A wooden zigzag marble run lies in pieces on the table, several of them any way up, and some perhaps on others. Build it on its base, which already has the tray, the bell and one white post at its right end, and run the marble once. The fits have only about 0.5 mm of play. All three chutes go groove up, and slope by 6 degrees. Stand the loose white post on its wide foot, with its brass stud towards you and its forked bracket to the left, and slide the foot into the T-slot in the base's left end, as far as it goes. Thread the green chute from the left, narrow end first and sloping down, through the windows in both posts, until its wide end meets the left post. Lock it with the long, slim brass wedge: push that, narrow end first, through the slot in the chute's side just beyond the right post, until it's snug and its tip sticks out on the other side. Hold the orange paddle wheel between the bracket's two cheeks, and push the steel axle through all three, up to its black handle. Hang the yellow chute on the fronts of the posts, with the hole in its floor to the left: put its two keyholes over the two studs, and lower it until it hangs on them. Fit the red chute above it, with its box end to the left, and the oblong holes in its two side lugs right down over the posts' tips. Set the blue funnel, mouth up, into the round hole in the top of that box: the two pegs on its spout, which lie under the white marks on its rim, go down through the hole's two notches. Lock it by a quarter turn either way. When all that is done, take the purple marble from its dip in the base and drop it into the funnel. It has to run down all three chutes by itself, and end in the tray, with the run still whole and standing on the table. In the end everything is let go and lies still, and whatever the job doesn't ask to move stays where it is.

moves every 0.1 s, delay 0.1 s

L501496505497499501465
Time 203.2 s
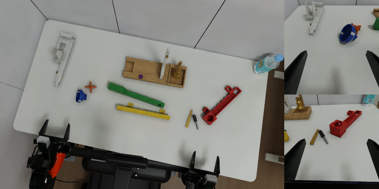C580 R569735225524506597597504476094 L407739262519513597598501481094

L501491510495499502465
L500492520491497503479
L502492527488497503500
L500497535485497503500
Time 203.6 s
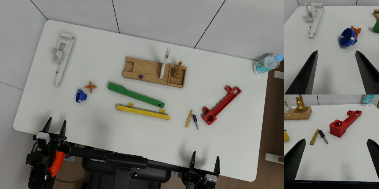C580 R569735225524506597597504476094 L409734268520518596598502479060

L494501540484494503500
L497506530487497502500
L497508531488500502500
L497506535490501502500
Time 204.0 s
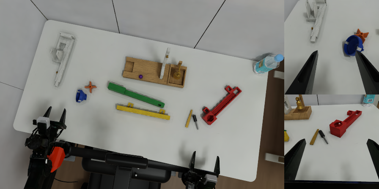C580 R569735225524506597597504476094 L409733279519530593598503479060

L489506536491496502500
L491511536490499501500
L490511538491500500500
L487512540491499500500
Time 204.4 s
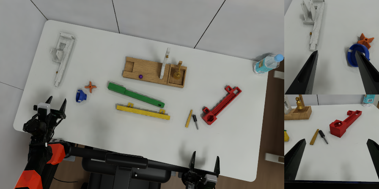C580 R569735225524506597597504476094 L407733290518536592598503480060

L487515540492500500500
L487516540493501500500
L486517539493501500500
L485517539494500500500
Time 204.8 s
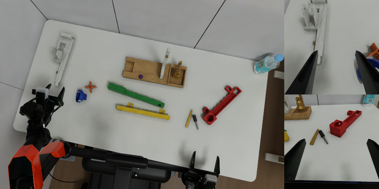C580 R569735225524506597597504476094 L404736306520541589597502477060

L485517539495500500500
L486518538495501499500
L486519538495500499500
L485519539496500500500
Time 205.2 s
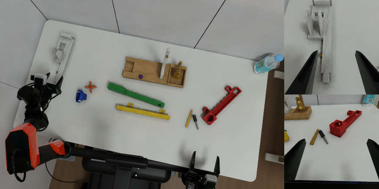C580 R569735225524506597597504476094 L400739318522543587597501475060

L486518536496500500500
L490514522497500500500
L491513518
L491510519
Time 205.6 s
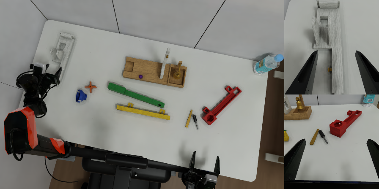C580 R569735225524506597597504476094 L397743329523546586597501474060

L491509520498500500500
L492508517
L494506512
L494506510
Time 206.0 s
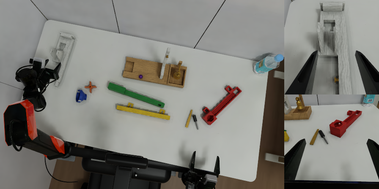C580 R569735225524506597597504476094 L395745336523546586596501473060

L495505509
L495504509
L494504509
L494504509
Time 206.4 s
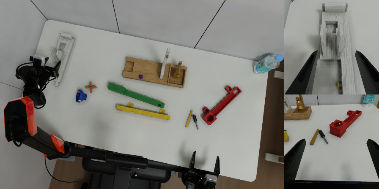C580 R569735225524506597597504476094 L394746338523546586596501473060

L495504508
L496503505
L497502503
L497500502
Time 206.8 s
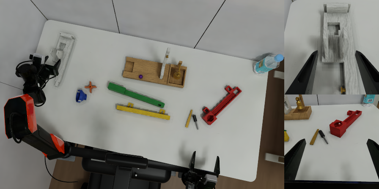C580 R569735225524506597597504476094 L394747340523546585596500473060

L497500502
L497500501
L497500501
L498500501
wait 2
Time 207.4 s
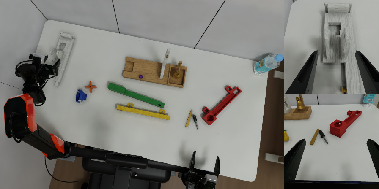C580 R569735225524506597597504476094 L393747340523546586596501474060

hold
L502504508
L504509516
L504510513
L505511511
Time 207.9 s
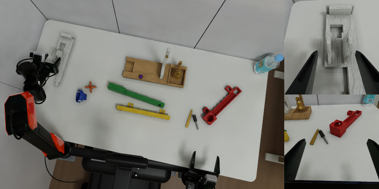C580 R569735225524506597597504476094 L394749344523547585596501474060

L505509512
L505508512
L505508510
L503506507
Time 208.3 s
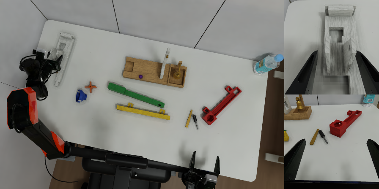C580 R569735225524506597597504476094 L395751347523547585596501474060

L503505506
L503505506
L504505507
L504505507
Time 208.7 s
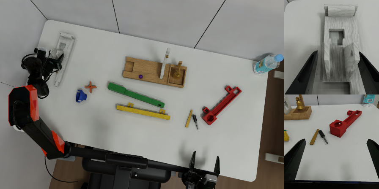C580 R569735225524506597597504476094 L395753350523547585596501474060

L503504506
L502502503
hold
hold
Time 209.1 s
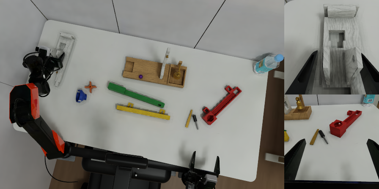C580 R569735225524506597597504476094 L396754351523547585596501474060

hold
hold
hold
L501500500500500499460
L500500500500500499460
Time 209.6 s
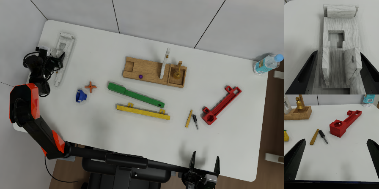C580 R569735225524506597597504476094 L396754351523547585597500474053

L500500500500500500460
L500500500500500500465
L500500500500500500465
L500500500500500500465
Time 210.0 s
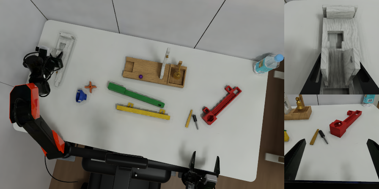C580 R569735225524506597597504476094 L396754351523547585596500474036

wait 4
L500487500
L499474500
L502462500499497497490
L504454500498494495490
L508459499497491493490
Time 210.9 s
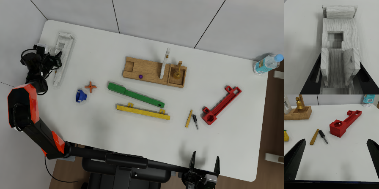C580 R569735225524506597597504476094 L396748351521554582598493479036

L511468498495490492490
L512478497493490491490
L512482497493489491490
L513483497492489491490
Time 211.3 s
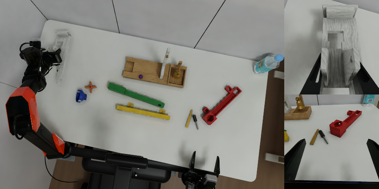C580 R569735225524506597597504476094 L398742349515561578598481497036

L514484497492489491490
L515483498493489491490
L515484497493489491490
L516485498492490490490
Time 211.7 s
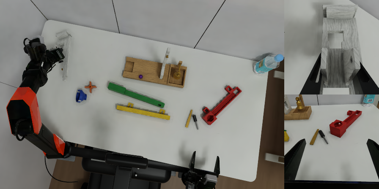C580 R569735225524506597597504476094 L403738347509572569592468522036

L516486498492490490490
L515488499492489490490
L515491498492489490490
L515492497492489490490
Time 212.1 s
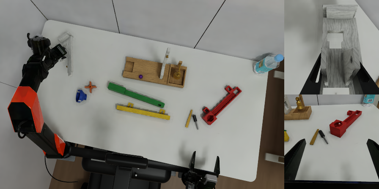C580 R569735225524506597597504476094 L408735345508579561583460540036

L515493496491489489490
L515493497491489489490
L515494497491489489490
L515495496491489489490
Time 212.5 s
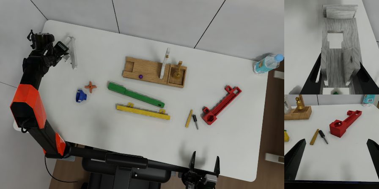C580 R569735225524506597597504476094 L413733343511586550565456562036

L515495496491488490490
L515495496491488490490
L515495495492489489490
L514497495492489489490
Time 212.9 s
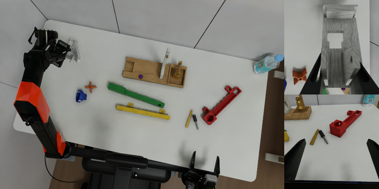C580 R569735225524506597597504476094 L418731340515590541545457578036

L513496494491488489490
L513496493491488489490
L512497493491489489490
L511498492491489489490
